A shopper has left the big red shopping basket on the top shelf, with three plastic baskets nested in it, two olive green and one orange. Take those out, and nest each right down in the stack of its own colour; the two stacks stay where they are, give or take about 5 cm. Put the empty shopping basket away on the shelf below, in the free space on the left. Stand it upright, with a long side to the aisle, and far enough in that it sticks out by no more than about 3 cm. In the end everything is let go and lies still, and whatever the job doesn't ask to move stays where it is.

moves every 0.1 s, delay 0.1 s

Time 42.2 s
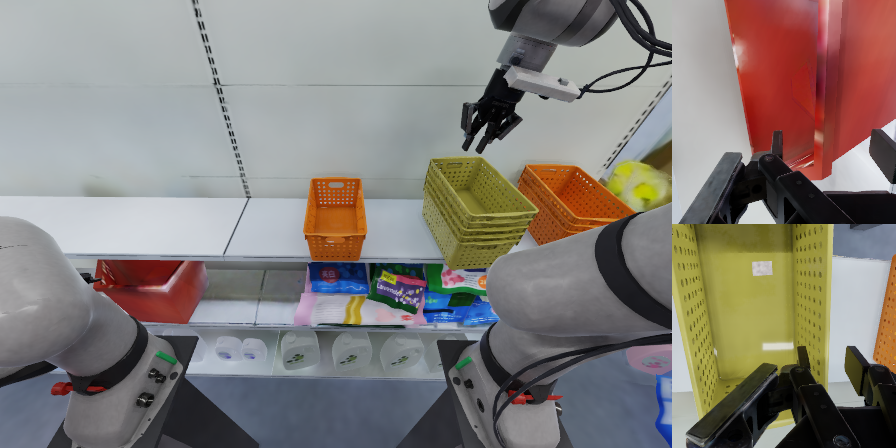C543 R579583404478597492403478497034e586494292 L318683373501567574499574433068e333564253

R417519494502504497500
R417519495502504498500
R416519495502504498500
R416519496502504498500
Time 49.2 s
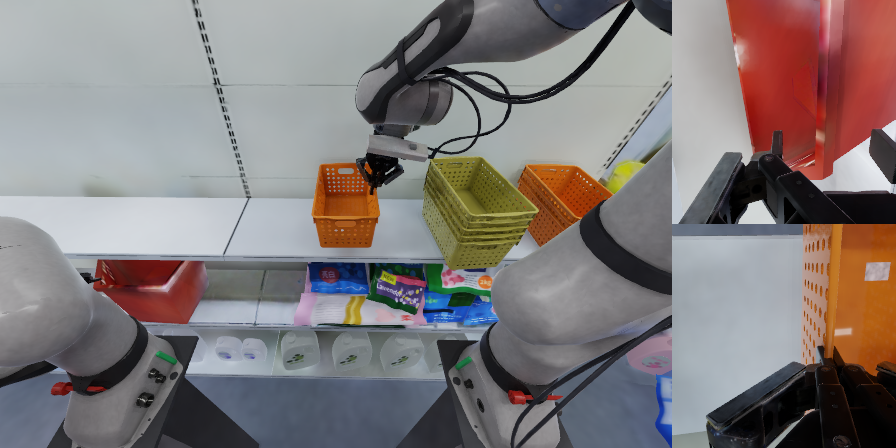C543 R527614408483598493401484505004e576495313 L318683373501567574499574433068e334564253

R552425505502497500497
R551428505502497501497
R549429506502497501497
R554434507501497501497
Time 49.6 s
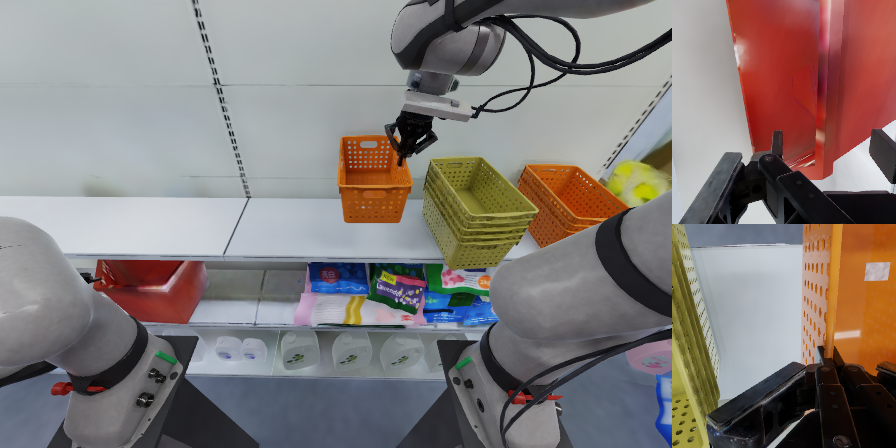C543 R543591407484598494401484506004e581494298 L318683373501567574499574433068e334564253

R559439508501497501497
R569454509501497501497
R576467509501497501497
R582483508501497501497
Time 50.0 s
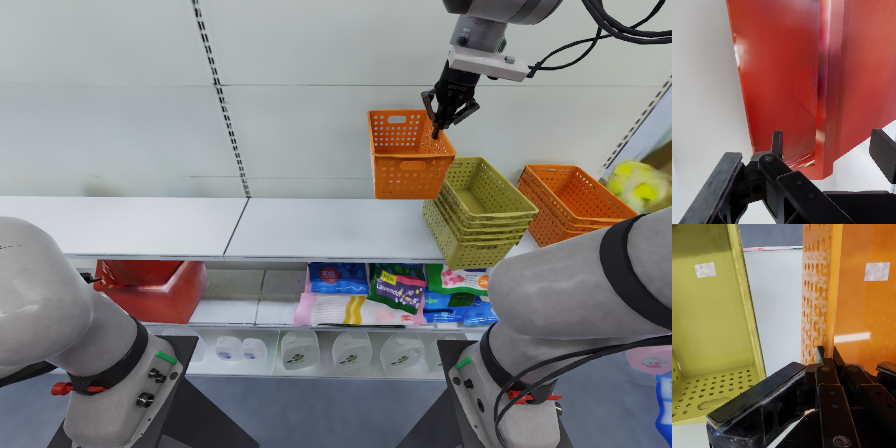C543 R562574406483598494402484506004e583494291 L318683373501567574499574433068e334564253

R584494507
R584500507
R584502507501498501497
R585502508
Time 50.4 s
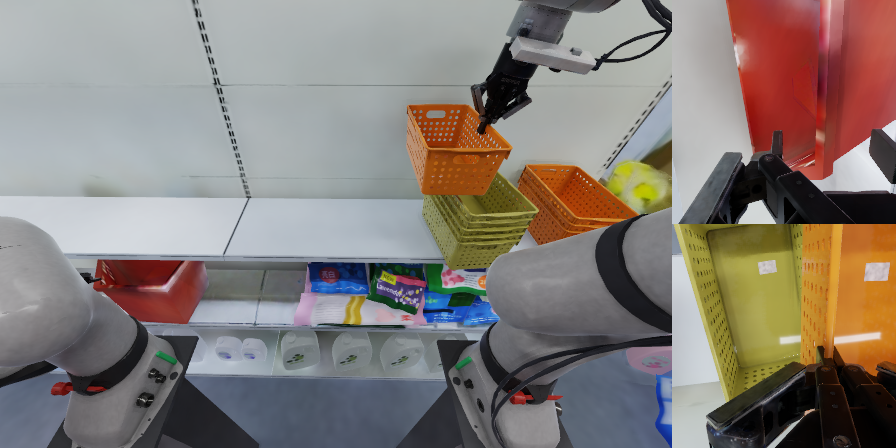C543 R587572405482598495402483507004e585495290 L318683373501567574499574433068e334564253

R586502509
R587503512
R589505514499497500497
R590506515498497500497
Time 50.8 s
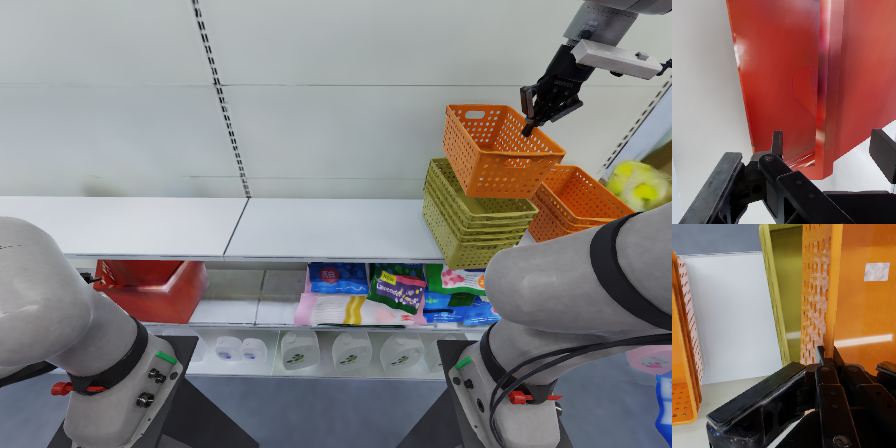C543 R612572403481598497402481508004e588495292 L318683373501567574499574433068e334564253

R592507516498498500497
R594507516498498500497
R595507515498497500497
R594506515498497500497
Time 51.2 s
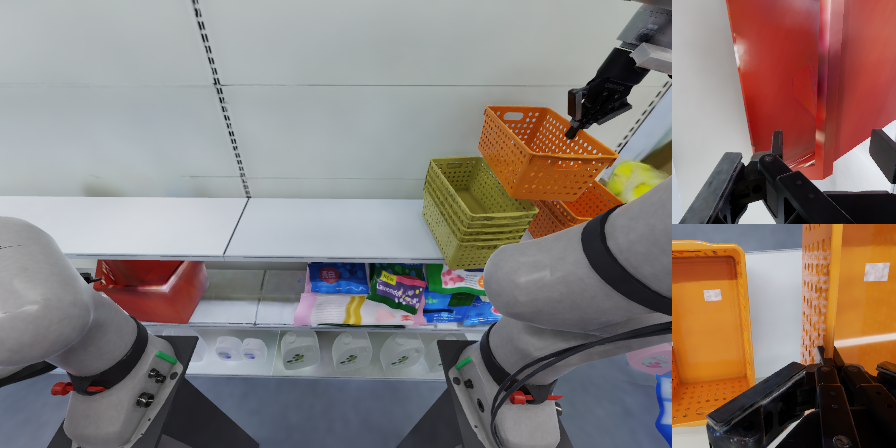C543 R638573402480598497402481509004e591494301 L318683373501567574499574433068e334564253

R593507516498497501497
R592507518499498502497
R593508520499498502497
R588509520499497502497
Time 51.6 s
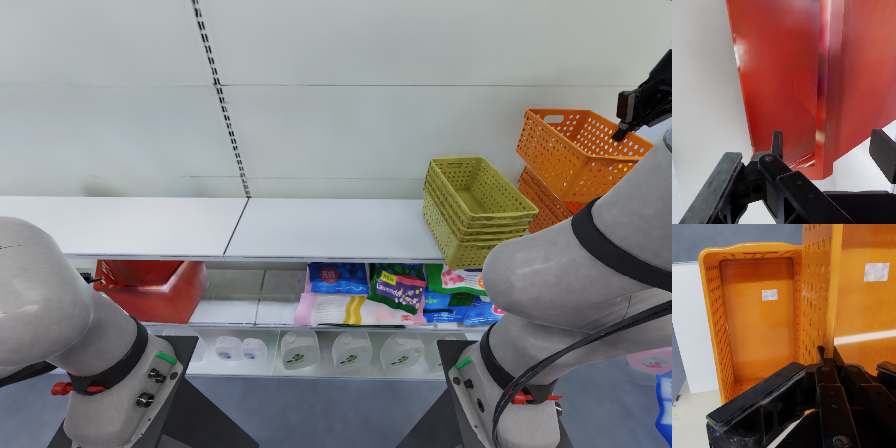C543 R664574400481598496402481510004e596496315 L318683373501567574499574433068e334564253

R583510520499497501497
R558510521500496501497
R535509521500496501497
R517508521501496501497
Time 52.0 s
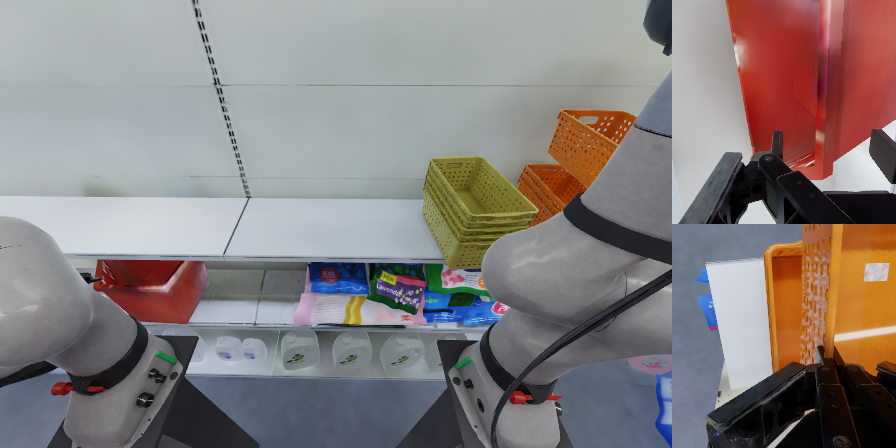C543 R685575401480598495402481511004e604501330 L318683373501567574499574433068e334564253

R507505519501496501497
R505504517502496502497
R505505516502496502497
R506507514501497501497
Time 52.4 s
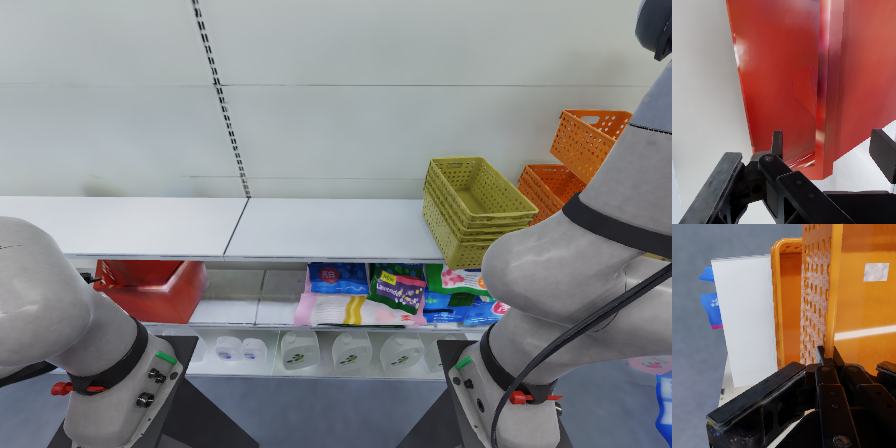C543 R686575403480598495402480510004e606503333 L318683373501567574499574433068e334564253

R507507509
R505506505
R503502502
hold
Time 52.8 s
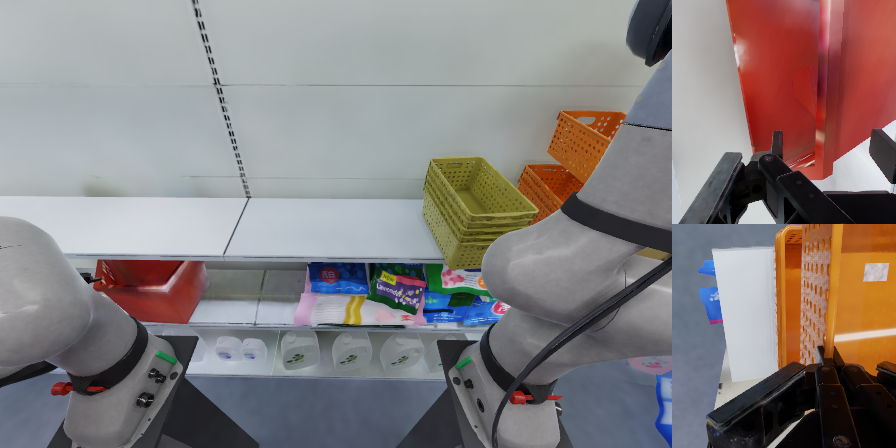C543 R688577406480598495402480508004e608506336 L318683373501567574499574433068e334564253

R498496499
R497496499
R496498499
R496499499
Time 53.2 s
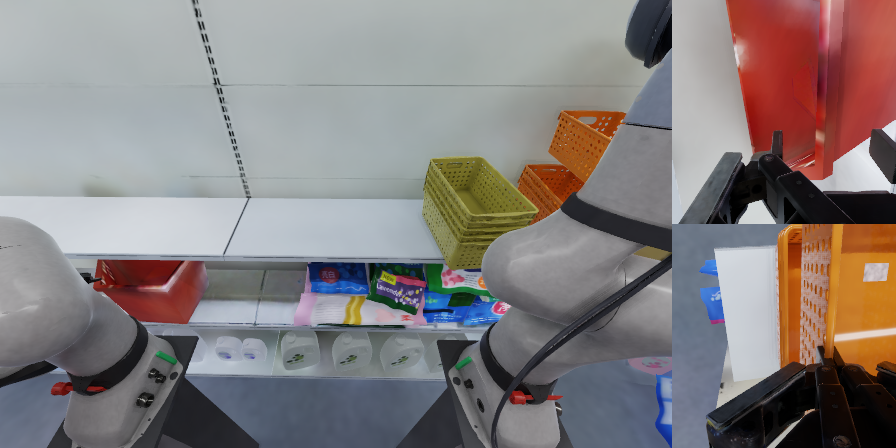C543 R689577406480598495402480508004e608506337 L318683373501567574499574433068e334564253

R496499498
R497499498
R497499498
R497499498
R497500498
R497501498
R497502498
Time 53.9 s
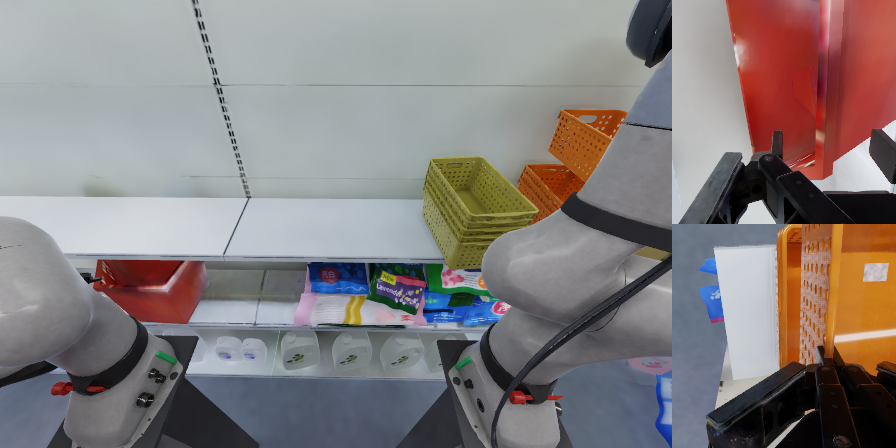C543 R688576406480598495402480507004e608506336 L318683373501567574499574433068e334564253

R498502499
hold
hold
hold
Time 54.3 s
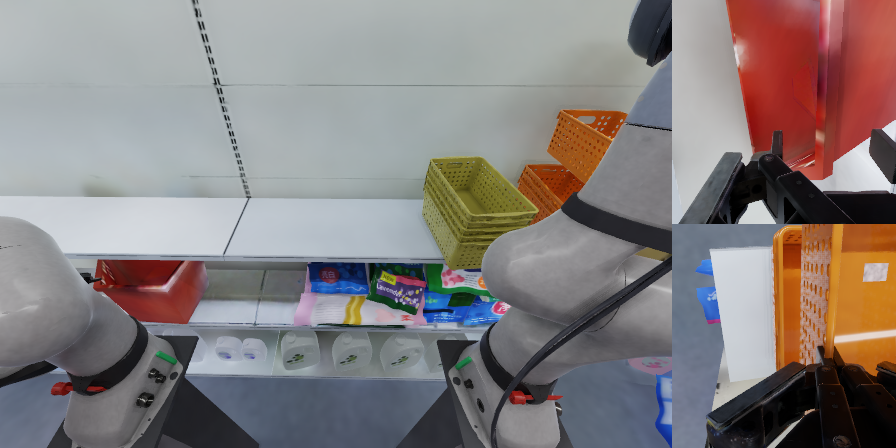C543 R687576405479598495403479507004e608505336 L318683373501567574499574433068e334564253

R502500501
R502500501
R502500501
hold
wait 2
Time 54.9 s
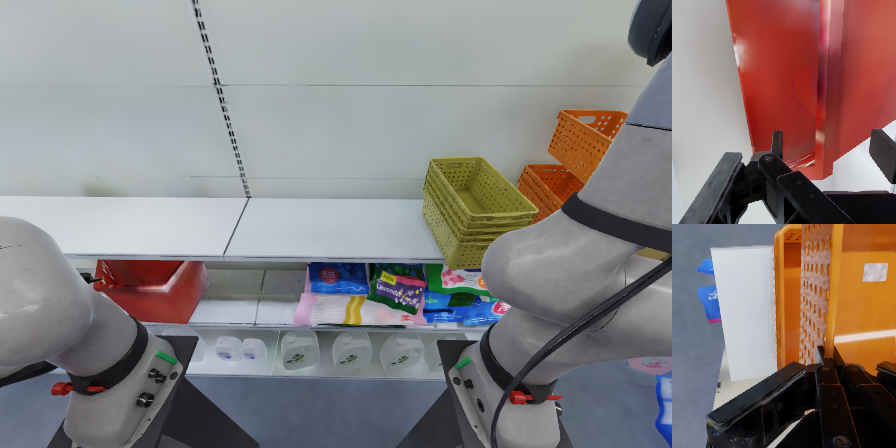C543 R688576406479598495402479508004e608505336 L318683373501567574499574433068e334564253

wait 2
R500512500
R500524501
R500541502
R499554503
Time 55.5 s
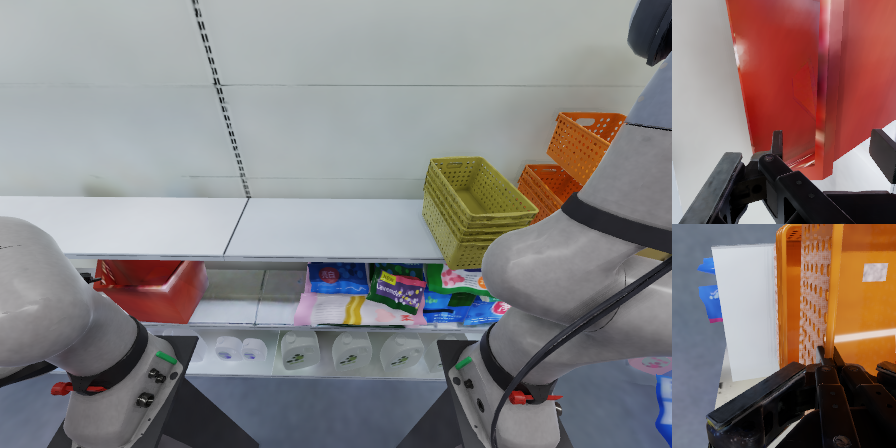C543 R688580406480598496402480508004e608505336 L318683373501567574499574433068e334564253

R499561505
R500564506
R502562507
R503558508
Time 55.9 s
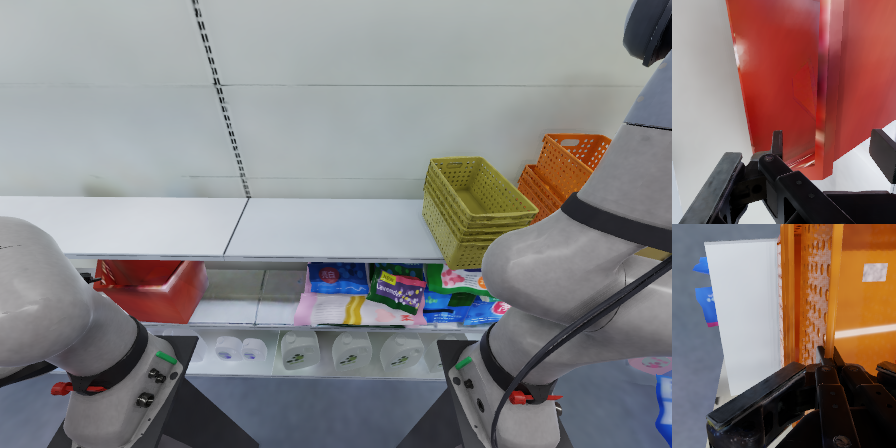C543 R687596407480598495402481509004e608506337 L318683373501567574499574433068e334564253

R504547507
R505538506
R506529506502497501497
R506525505502497501497
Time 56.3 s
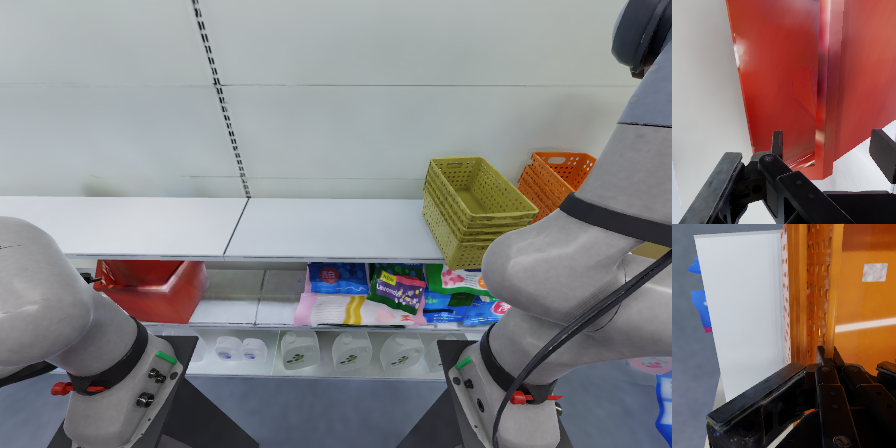C543 R686610408480598494402481510004e609509341 L318683373501567574499574433068e334564253

R506518504502497501497
R506513503501498502497
R506508503
R507506503
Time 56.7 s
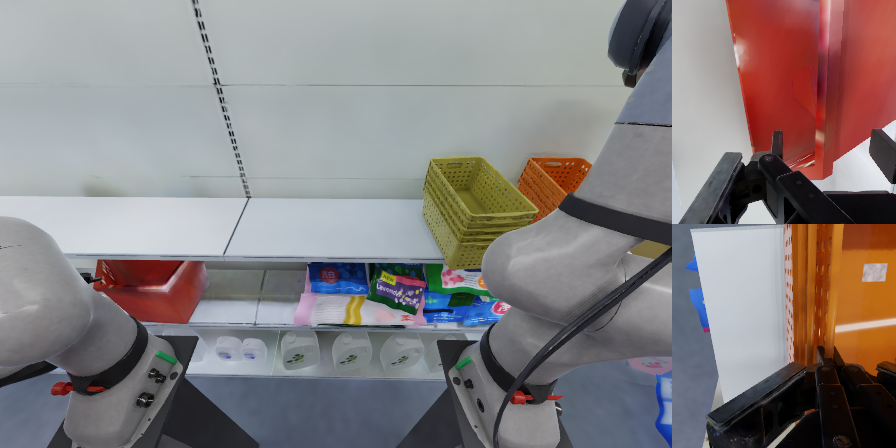C543 R686614408480598495402481509004e609509342 L318683373501567574499574433068e334564253

R507506503
R507506503
R507505502
R508503502
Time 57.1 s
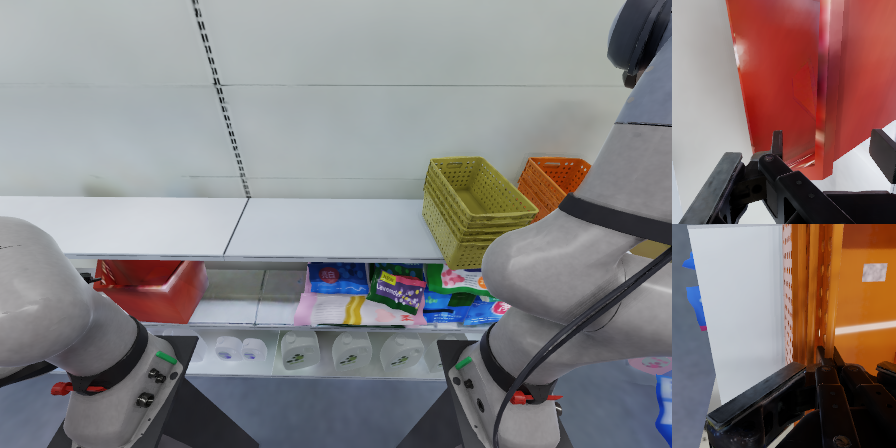C543 R686614409479598495402480508004e610510343 L318683373501567574499574433068e334564253

R506501502
R503501501
hold
hold
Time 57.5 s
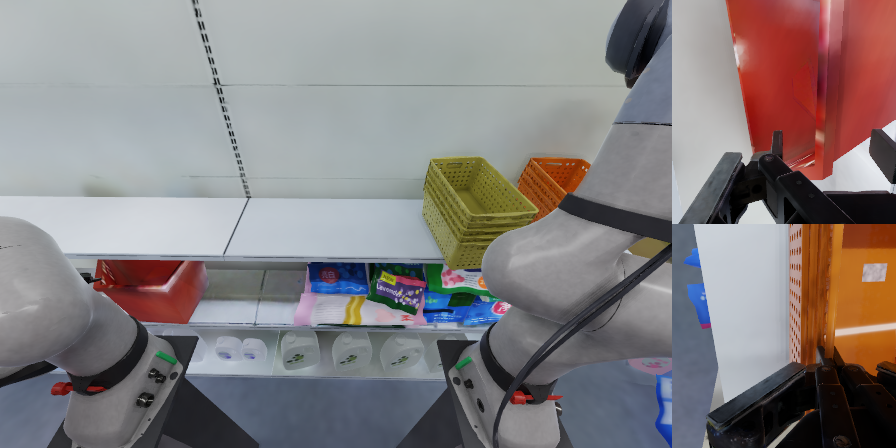C543 R688615409479598496402479507004e611511344 L318683373501567574499574433068e334564253

hold
hold
hold
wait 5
R499500498500500499531
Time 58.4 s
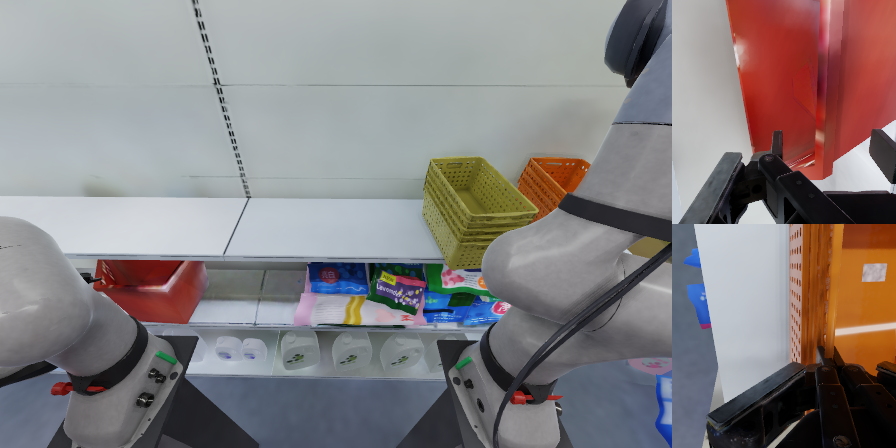C543 R688615410479598495402479507004e611511344 L318683373501567574499574433068e334564253

R499499499500500499531
R499499499500500499531
R499498499500500500517
R501485500
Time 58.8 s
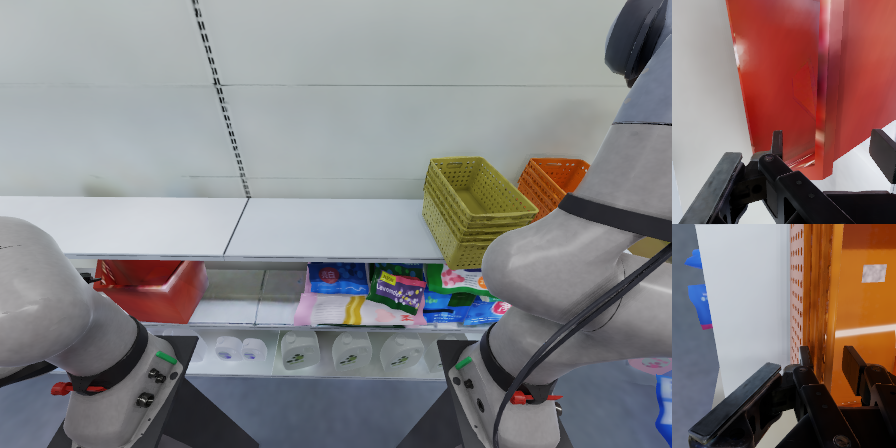C543 R688615409479598495402479508032e611511344 L318683373501567574499574433068e334564253

R504472501
R507451499
R510434497501499498500
R510419489500499497500
